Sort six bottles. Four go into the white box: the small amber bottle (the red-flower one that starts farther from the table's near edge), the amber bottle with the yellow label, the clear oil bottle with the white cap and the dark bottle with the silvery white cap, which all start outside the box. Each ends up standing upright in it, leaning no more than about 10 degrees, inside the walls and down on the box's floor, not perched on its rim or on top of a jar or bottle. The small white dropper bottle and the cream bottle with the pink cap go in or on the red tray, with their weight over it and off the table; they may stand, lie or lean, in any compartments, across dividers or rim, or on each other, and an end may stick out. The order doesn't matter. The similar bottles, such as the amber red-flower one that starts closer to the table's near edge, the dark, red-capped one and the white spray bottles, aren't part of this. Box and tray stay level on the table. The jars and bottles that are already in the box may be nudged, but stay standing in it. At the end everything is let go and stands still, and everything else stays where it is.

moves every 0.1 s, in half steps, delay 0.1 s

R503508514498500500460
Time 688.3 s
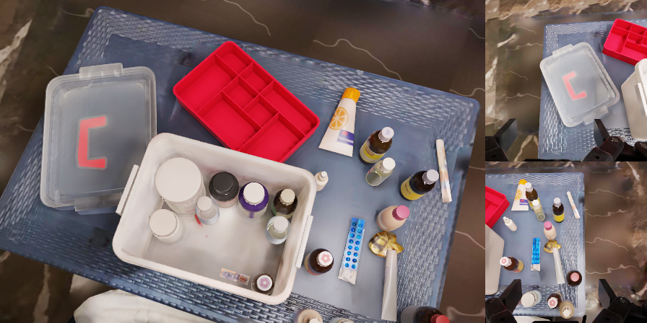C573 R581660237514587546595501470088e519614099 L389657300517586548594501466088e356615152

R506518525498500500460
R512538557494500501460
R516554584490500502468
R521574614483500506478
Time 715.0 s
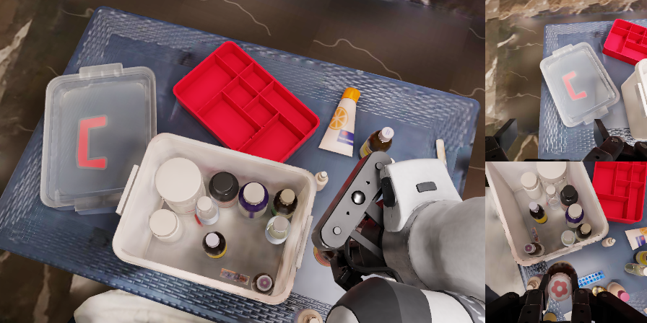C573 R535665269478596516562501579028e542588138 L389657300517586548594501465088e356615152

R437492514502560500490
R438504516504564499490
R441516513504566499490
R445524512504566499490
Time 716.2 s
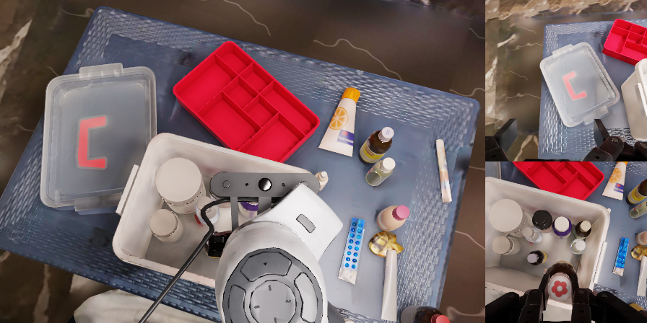C573 R507672271502596527600499494028e528589137 L389657300517586548594501465088e356615152

R489638517502530502490
R499650515503516503490
R503648514503506503490
R503642512
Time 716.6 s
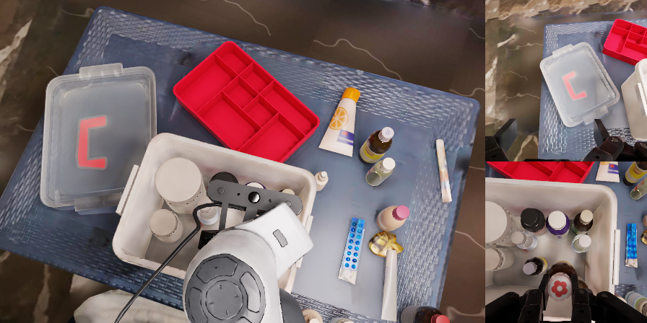C573 R504691272507596527597499478028e526588145 L389657300517586548594501465088e356615152

R500626510
R496614509
R494598510
R492588508
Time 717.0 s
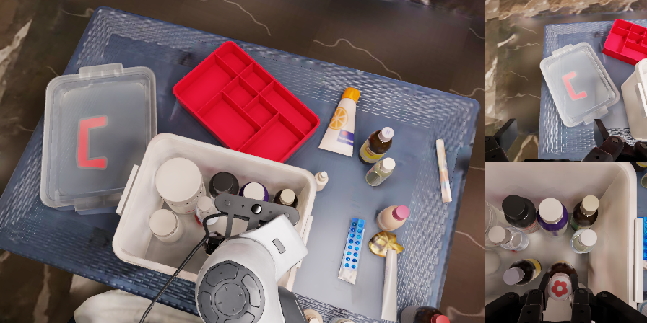C573 R506709272508596527597498477028e527587157 L389657300517586548594501465088e356615152

R490572508
R489562506
R489548505
R489536505
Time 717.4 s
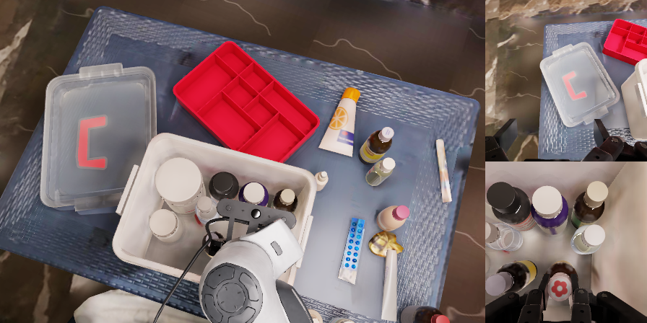C573 R506720273508596526597498477028e529587166 L389657300517586548594501465088e356615152

R488522503
R490514502
R490506502
R491504504
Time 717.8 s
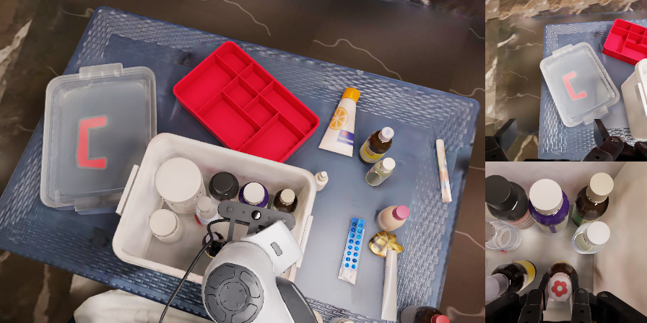C573 R506723273508596526597498476028e531587170 L389657300517586548594501466088e356615152

R491504504
R491504504
R491504504
R491504504
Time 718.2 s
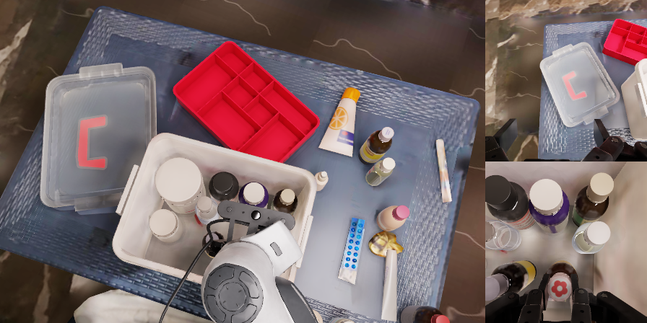C573 R506723273508596526597498476028e531587170 L389657300517586548594501466088e356615152

R491504504
R492504502
R496504499
hold
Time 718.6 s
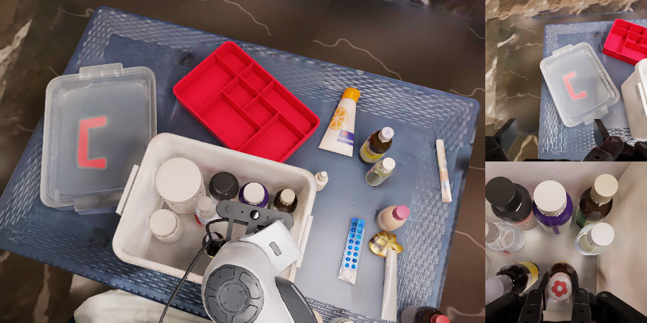C573 R505723274507596527597500477028e531587171 L389657300517586548594501466088e356615152

hold
hold
hold
R502500498500500500516
R502500498500500500516
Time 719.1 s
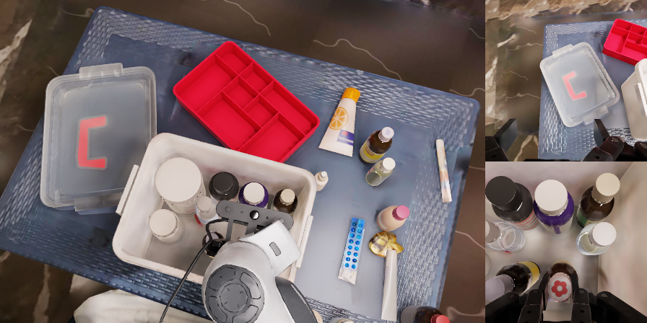C573 R504723274506596527597500477028e531588171 L389657300517586548594501466088e356615152

R502500500500500500516
R502500498500500500510
R503484497
R503468497
